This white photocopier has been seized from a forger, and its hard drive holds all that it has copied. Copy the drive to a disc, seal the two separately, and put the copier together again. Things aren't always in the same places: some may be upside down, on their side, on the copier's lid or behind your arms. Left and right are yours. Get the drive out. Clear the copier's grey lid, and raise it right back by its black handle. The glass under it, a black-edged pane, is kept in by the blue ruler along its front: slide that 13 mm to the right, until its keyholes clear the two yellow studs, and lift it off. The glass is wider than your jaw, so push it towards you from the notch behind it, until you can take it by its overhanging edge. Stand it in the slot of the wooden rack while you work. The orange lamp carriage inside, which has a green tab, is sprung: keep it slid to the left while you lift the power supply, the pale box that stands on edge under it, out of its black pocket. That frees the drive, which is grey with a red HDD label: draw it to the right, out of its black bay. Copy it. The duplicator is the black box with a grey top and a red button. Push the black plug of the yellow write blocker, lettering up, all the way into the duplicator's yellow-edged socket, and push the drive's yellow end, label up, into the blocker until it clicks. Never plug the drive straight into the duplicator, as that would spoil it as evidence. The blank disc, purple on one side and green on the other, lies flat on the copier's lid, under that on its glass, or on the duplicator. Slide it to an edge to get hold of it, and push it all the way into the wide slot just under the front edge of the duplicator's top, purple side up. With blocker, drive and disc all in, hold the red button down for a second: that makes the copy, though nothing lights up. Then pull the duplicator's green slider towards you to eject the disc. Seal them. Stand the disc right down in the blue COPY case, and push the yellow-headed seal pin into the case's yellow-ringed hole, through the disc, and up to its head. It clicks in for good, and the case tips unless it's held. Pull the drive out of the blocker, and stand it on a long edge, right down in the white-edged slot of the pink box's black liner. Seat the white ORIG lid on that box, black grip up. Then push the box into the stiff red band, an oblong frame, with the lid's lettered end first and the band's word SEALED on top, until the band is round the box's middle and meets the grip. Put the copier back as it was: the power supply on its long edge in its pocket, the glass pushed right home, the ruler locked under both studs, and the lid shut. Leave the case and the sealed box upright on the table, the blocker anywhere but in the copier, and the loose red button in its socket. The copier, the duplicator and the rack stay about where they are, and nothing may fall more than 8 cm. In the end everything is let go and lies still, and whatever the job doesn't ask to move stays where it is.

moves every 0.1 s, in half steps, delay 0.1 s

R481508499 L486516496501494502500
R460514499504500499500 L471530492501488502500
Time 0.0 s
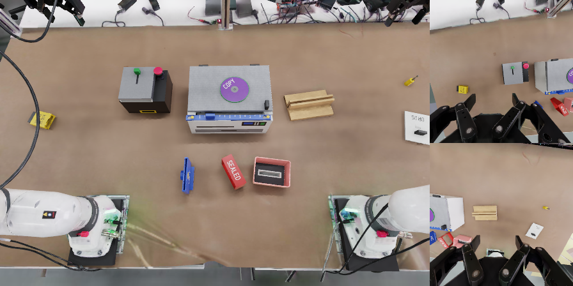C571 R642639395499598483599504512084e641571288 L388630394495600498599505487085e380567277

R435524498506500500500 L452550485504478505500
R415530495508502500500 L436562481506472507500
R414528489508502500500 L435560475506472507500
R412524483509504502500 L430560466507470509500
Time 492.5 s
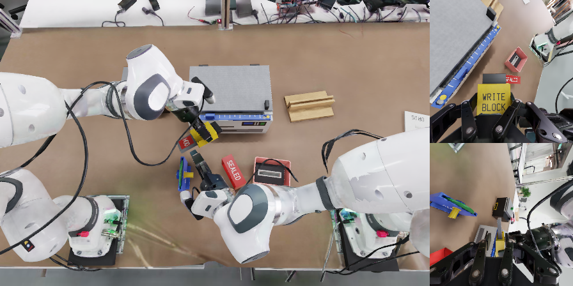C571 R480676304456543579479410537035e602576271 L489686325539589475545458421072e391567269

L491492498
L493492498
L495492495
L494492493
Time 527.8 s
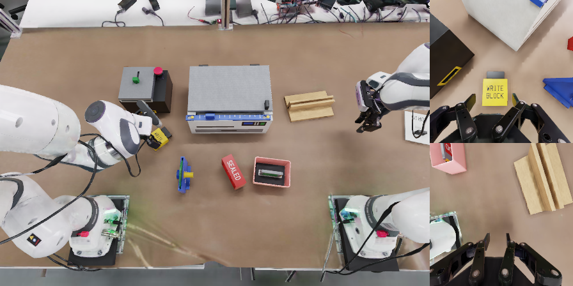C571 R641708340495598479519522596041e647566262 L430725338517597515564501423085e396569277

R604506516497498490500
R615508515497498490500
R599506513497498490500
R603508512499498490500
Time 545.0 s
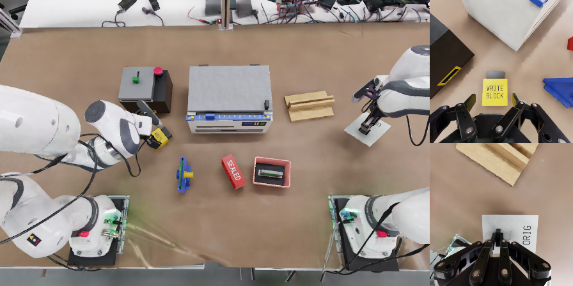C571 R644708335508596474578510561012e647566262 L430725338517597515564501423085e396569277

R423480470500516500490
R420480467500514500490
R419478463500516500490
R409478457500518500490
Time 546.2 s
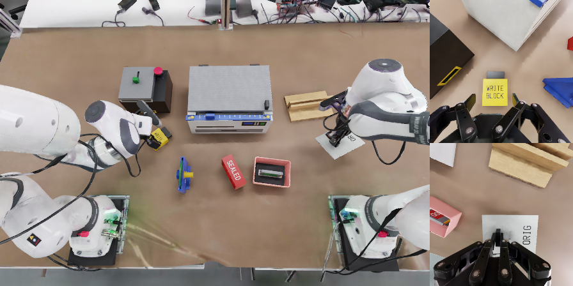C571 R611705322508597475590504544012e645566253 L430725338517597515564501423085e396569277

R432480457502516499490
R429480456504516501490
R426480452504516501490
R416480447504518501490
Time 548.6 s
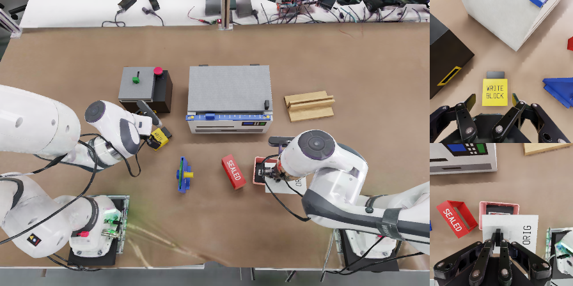C571 R552701288502600498600498493012e638566246 L430725338517597515564501423085e396569277

R459512501500506500490
R461510501500506500490
R461510501502506499490
R460510499501506498490
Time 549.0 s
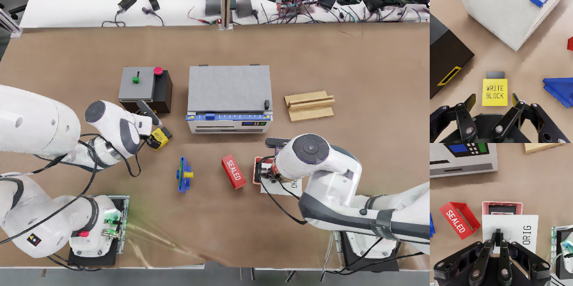C571 R549702288501600500599499490012e635566248 L430725338517597515564501423085e396569277

R462510498
R466508499
R471506500
R474506503
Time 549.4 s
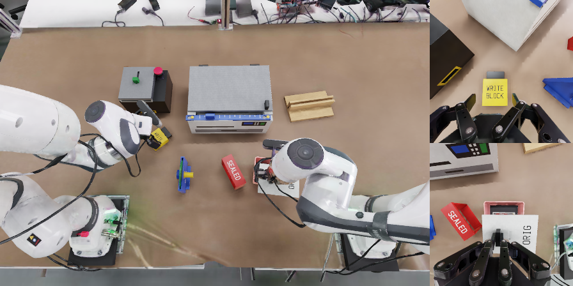C571 R547703287502600501599498487012e633566249 L430725338517597515564501423085e396569277

R476506503
R479506500
R485506498
R493504498
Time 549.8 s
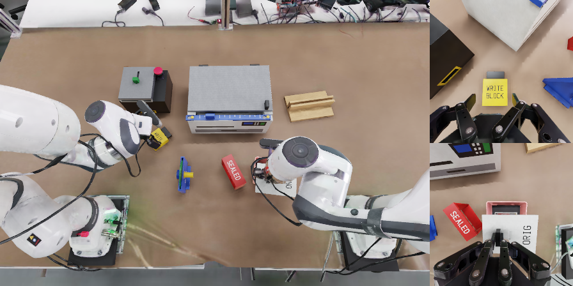C571 R545703288502600500599498487012e631566251 L430725338517597515564501423085e396569277

hold
hold
R504496501
R504496501
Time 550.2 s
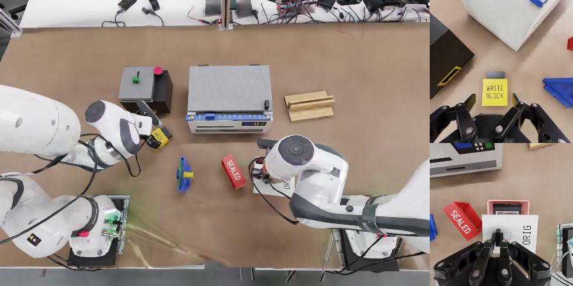C571 R543704287502600499599498487012e629566253 L430725338517597515564501423085e396569277

R504496501
R504496501
R504496501
R504496501
R504496501
R504496501
R504496501
R504496501
R504496501
R504498501
R506498498
R506500498
R503500497
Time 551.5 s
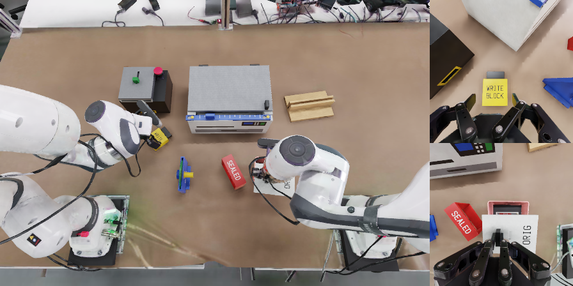C571 R544703288502600500599498487012e630566252 L430725338517597515564501423085e396569277

hold
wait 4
R502504516501502502490
R504506528
R504506530
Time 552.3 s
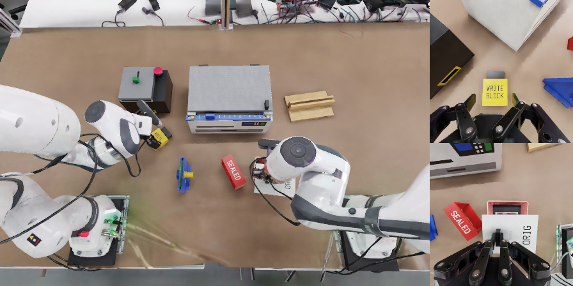C571 R544703288502600500599498487012e630566252 L430725338517597515564501423085e396569277

R503508539
R503508541
R501510539
R500512537
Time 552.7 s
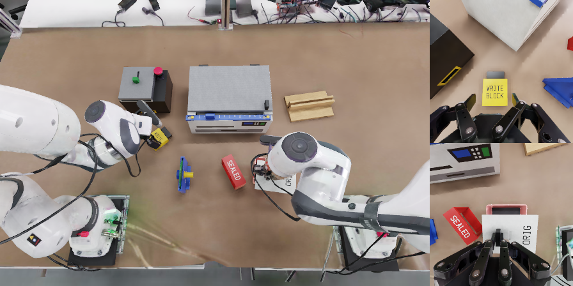C571 R545703291502600501599498485012e630566252 L430725338517597515564501423085e396569277

R497512528
R497514526
R497514526
R496516530
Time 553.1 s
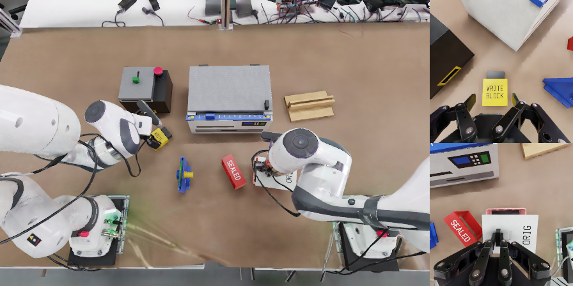C571 R546703294502600502599498484012e630566253 L430725338517597515564501423085e396569277

R496516528
R494516523
R492518517496496501490
R491518513496496501490
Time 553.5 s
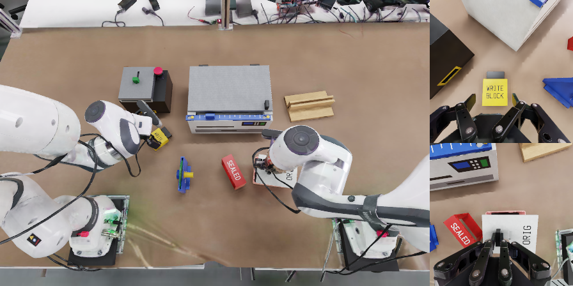C571 R547703296502600503599498484012e630566253 L430725338517597515564501423085e396569277

R491518513496496501490
R492516509494496502490
R491514507494496502490
R492508502
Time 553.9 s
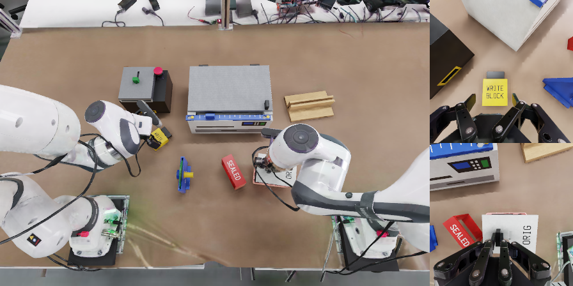C571 R547705297501600502599499485012e629566255 L430725338517597515564501423085e396569277

R492500500
R493496498
R496494499
R499494498
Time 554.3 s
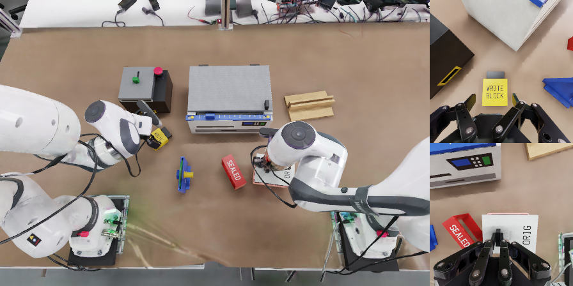C571 R545706298501600500599499486012e628566257 L430725338517597515564501423085e396569277

R503496497
R503496497
R503496497
R503496497
R503496497
R503496497
R503496497
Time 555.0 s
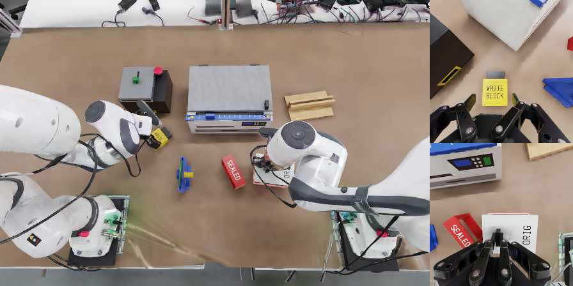C571 R545706298501600500599499486012e628566257 L430725338517597515564501423085e396569277

R501496498
R501496498
R501496498
R502496499
R502496499
R502496499
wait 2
R502512499
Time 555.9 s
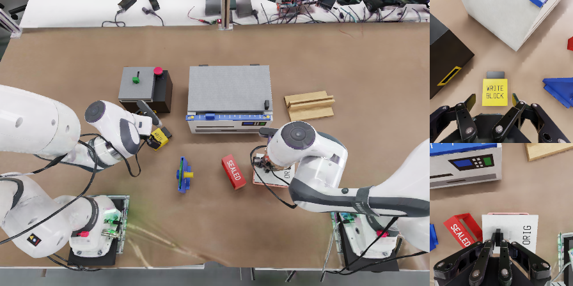C571 R545705298501600501599499487012e628566257 L430725338517597515564501423085e396569277

R502524499
R502534499
R502540499
R498544501
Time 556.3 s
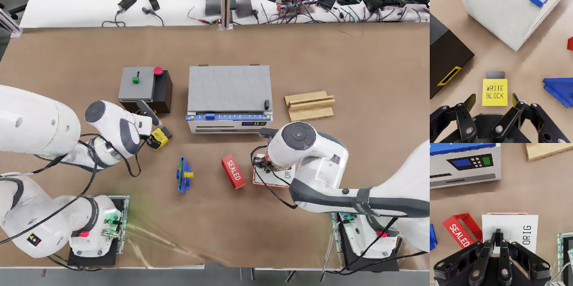C571 R546706297501600501599499487012e628566257 L430725338517597515564501423085e396569277

R494540502
R492542502
R490542503
R490544503
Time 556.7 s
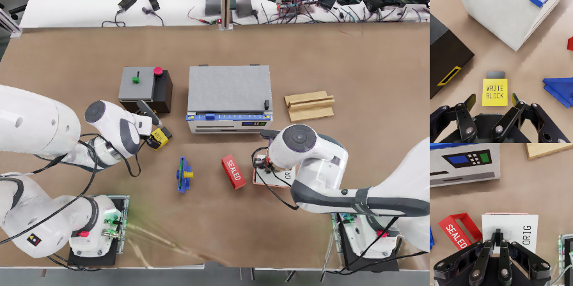C571 R547708297501600501599499487012e627566258 L430725338517597515564501423085e396569277

R490546503
R493540504
R492536502
R493530504
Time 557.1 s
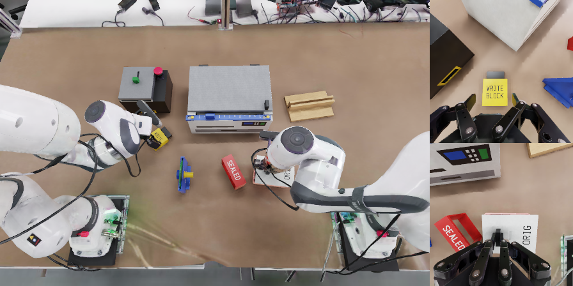C571 R547711297501600501599499487012e626567260 L430725338517597515564501423085e396569277

R491526505
R491524505
R491524505
R492524500
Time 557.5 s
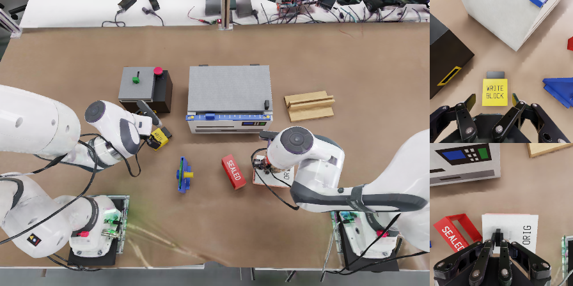C571 R546711298501600501599499487012e625567262 L430725338517597515564501423085e396569277

R493518498
R495512497
R496502499
R496496501
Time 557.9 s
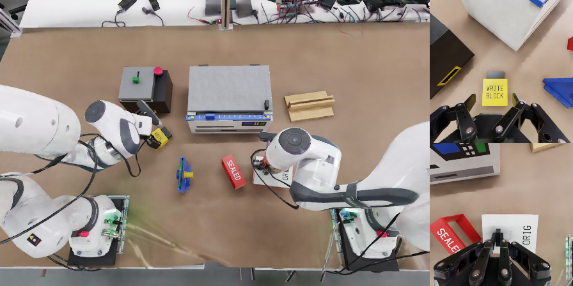C571 R546715297501600500599499486012e623568265 L430725338517597515564501423085e396569277

R496492501
R501494502
R502494501
R504496501
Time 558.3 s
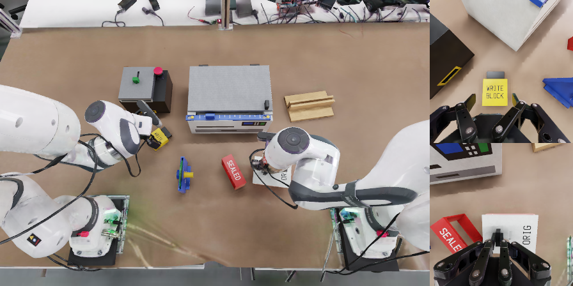C571 R545715297500600500599500486012e623568266 L430725338517597515564501423085e396569277

R504496501
R506496500
R506496500
R504496501
R502496501
R502496501
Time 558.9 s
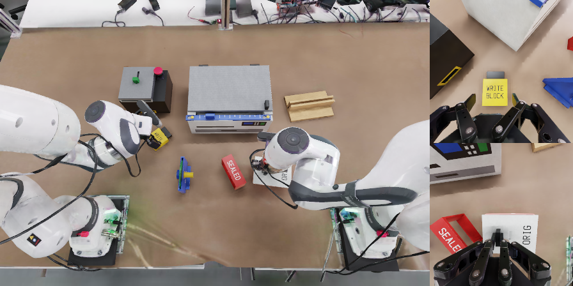C571 R545715297501600500599499486012e623568266 L430725338517597515564501423085e396569277

R502496501
R502496501
R502496501
R502496501
hold
R502502499502500501490
R502508499
R502514499503500503490
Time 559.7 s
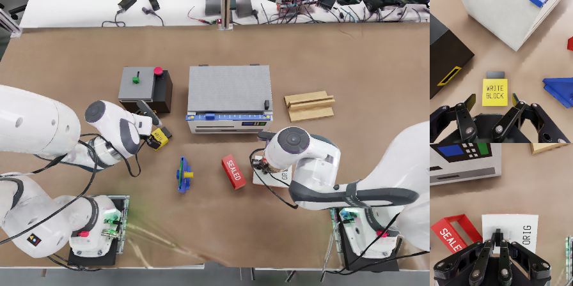C571 R545714298501600501599499486012e623568265 L430725338517597515564501423085e396569277

R501518498
R501520496
R501522496499500502490
R499524496
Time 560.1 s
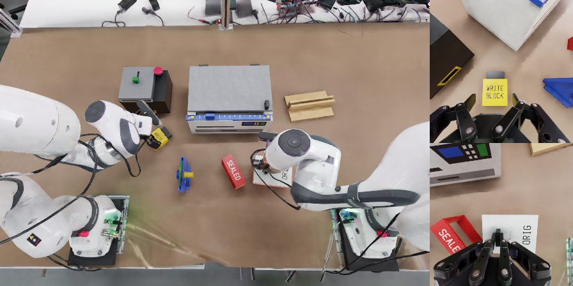C571 R546714298501600503599499486012e623568265 L430725338517597515564501423085e396569277

R496526495496500501490
R495526495
R494524493
R494524493494502502490
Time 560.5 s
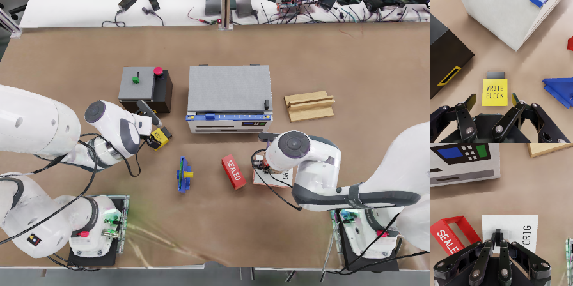C571 R546715298502600504599499486012e623568265 L430725338517597515564501423085e396569277

R494524493494502502490
R494524493492500502490
R494524493492500502490
R495520495494500502490
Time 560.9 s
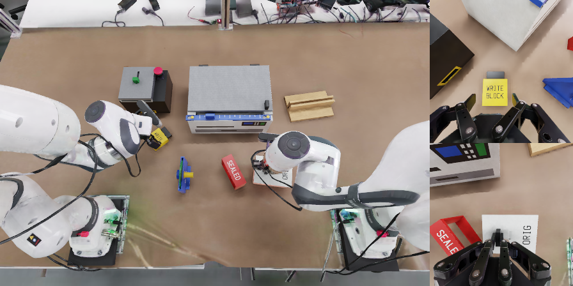C571 R546716298501600503599499486012e623568266 L430725338517597515564501423085e396569277

R497514497
R499512496
R499512496
R499506498
R501498498500500500490
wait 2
R501498498500500500523
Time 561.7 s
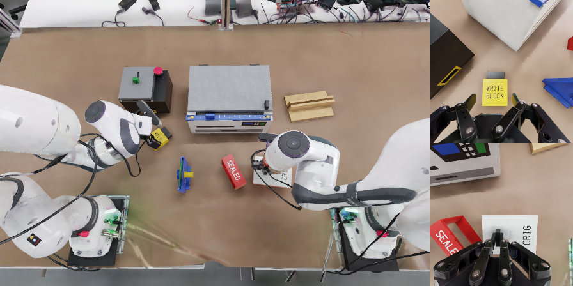C571 R546716298501600503599500486012e622568267 L430725338517597515564501423085e396569277

R501498498500500500523
R501498498500500500523
R502498499500500500514
hold
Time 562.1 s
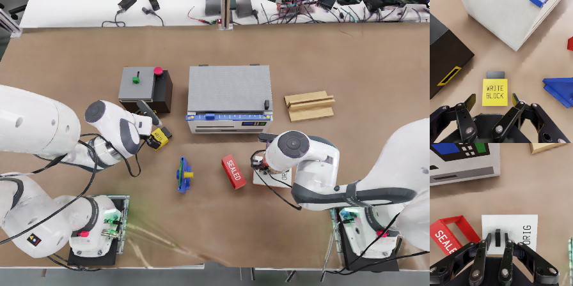C571 R546716298501600503599499486035e622568267 L430725338517597515564501423085e396569277

hold
hold
hold
hold
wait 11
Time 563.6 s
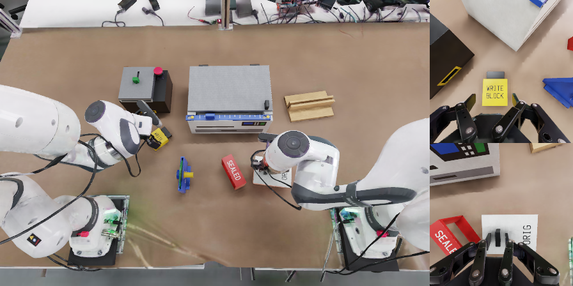C571 R546716298501600502599499485035e622568267 L430725338517597515564501423085e396569277

hold
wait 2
R500478500
R501458498
R499438498
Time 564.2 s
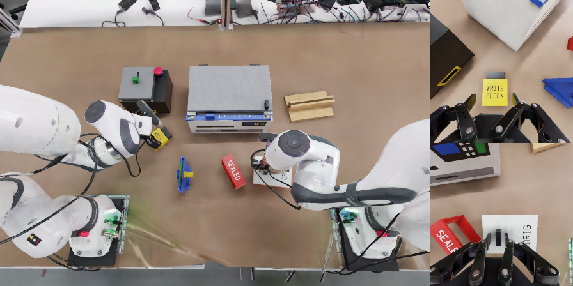C571 R546715298500600502599500485035e623568266 L430725338517597515564501423085e396569277

R499422498
R474428495496488501536
R450438491488478503536
R422456495480470504535
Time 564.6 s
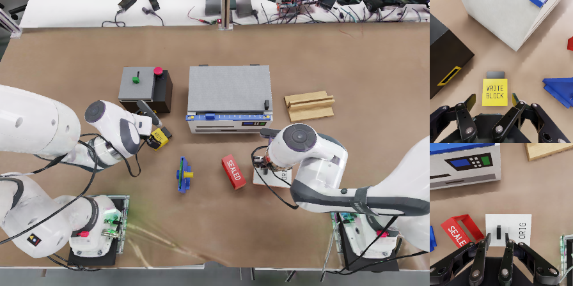C571 R545706298500600502599500488043e627566258 L430725338517597515564501423085e396569277

R405474502476466503521
R414492504477472500508
R405512508475472499500
R398526513472470497500
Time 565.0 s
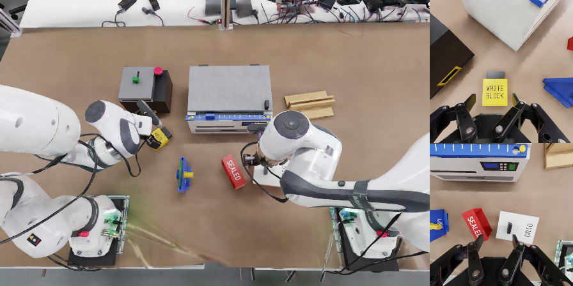C571 R536698298498600496600502504071e626567259 L430725338517597515564501423085e396569277

R403532517476472496500
R402538528479470493500
R408542536483470492500
R419542536486472494500
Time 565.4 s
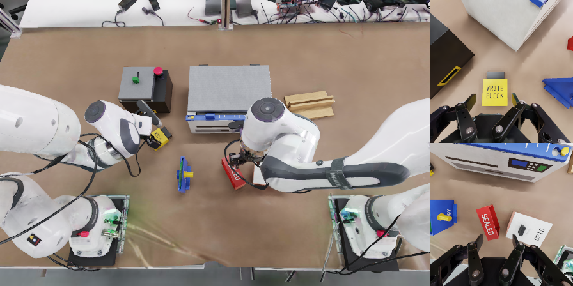C571 R524699299499599487598504519071e619569271 L430725338517597515564501423085e396569277

R429542535490474493500
R441542535491476492500
R452540535495480491500
R459538532495482491500
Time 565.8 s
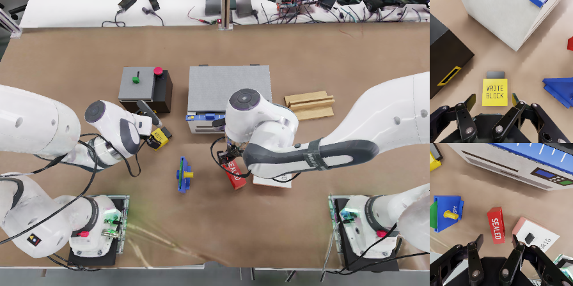C571 R516700302502598482595504531071e613574282 L430725338517597515564501423085e396569277

R469536530498488492500
R475536528500488492500
R478536531500488492500
R480536533502486491500
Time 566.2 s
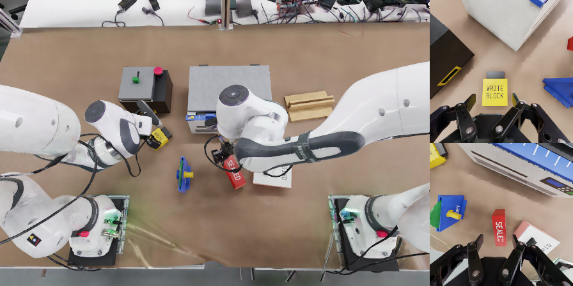C571 R512701304504598480593504538071e609577286 L430725338517597515564501423085e396569277

R478536533502486491500
R480538533502488491500
R483538528500492492500
R486538525500496492500
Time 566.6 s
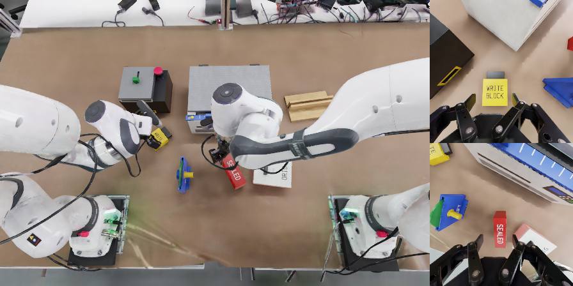C571 R510701306506598481590503543071e608578288 L430725338517597515564501423085e396569277

R490538524500498494500
R492536523502498493500
R494536523502498493500
R494534523502498493500
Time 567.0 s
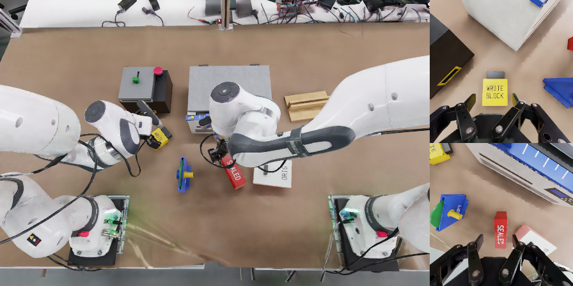C571 R510701307507598481590503544071e607580289 L430725338517597515564501423085e396569277

R494534516500500494500
R494530508
R496522501
R499512498
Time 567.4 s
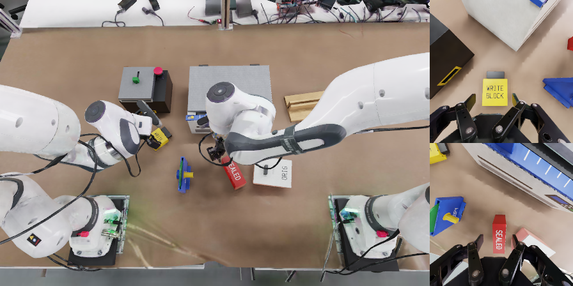C571 R509705309509598481589501546071e604582291 L430725338517597515564501423085e396569277

hold
R503494497
R504490499
R506492498
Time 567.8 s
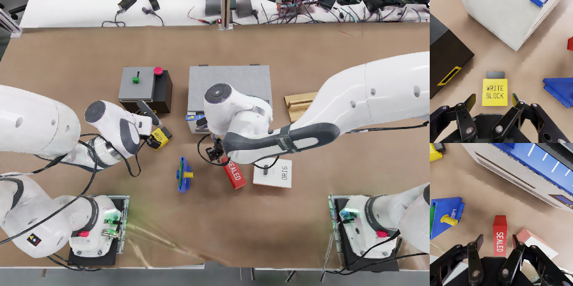C571 R508707309510598480590500544071e603583293 L430725338517597515564501423085e396569277

R506492500
R508494500
R508494500
R508494500
R508494498
R508498498
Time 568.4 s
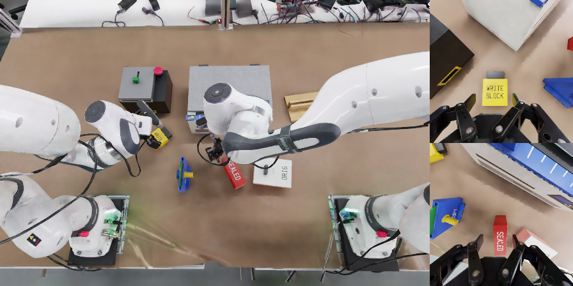C571 R508706309509598481590500544071e603583292 L430725338517597515564501423085e396569277

R506500498
R506502498
hold
hold
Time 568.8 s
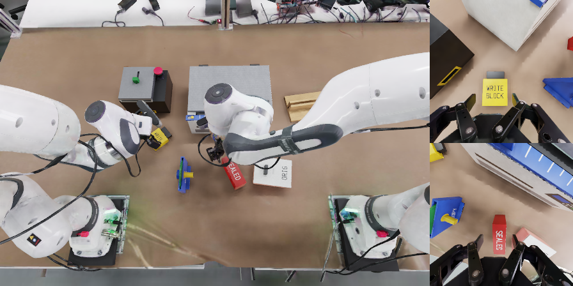C571 R509705309510598481589499545071e604582292 L430725338517597515564501423085e396569277

hold
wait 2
R498518499
R500532494
R500534494
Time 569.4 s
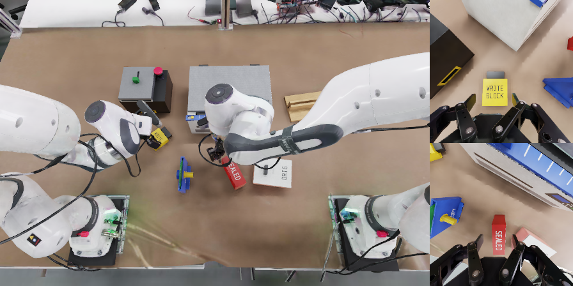C571 R510706309510598481590500544071e604582292 L430725338517597515564501423085e396569277

R500540494
R499540496
R495540497
R493540498
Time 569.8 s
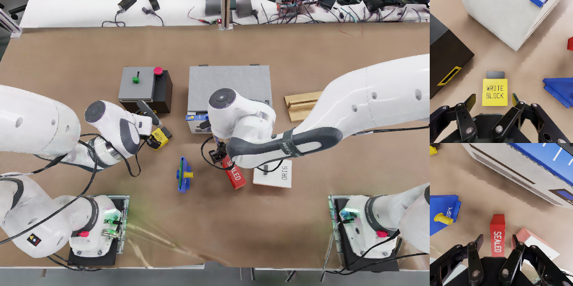C571 R511709308509598481590500544071e604582292 L430725338517597515564501423085e396569277

R489536499
R489536499500502500500
R487536499
R489538497
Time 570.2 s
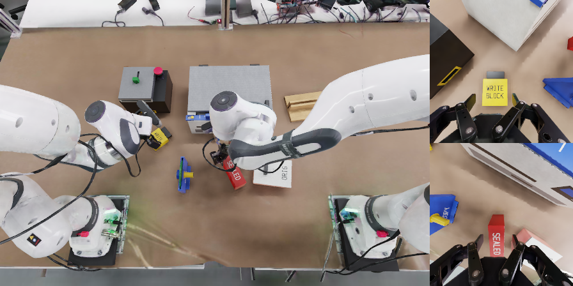C571 R512712307509598481590500544071e603583292 L430725338517597515564501423085e396569277

R489538497
R487532498
R485528498
R485522498
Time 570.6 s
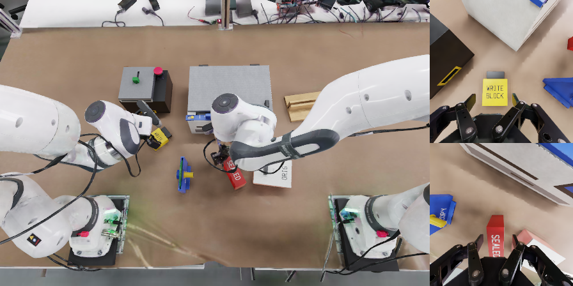C571 R512714307509598481590500543071e603584293 L430725338517597515564501423085e396569277

R485520498
R485520498
R485520498
R485518500
R485514500
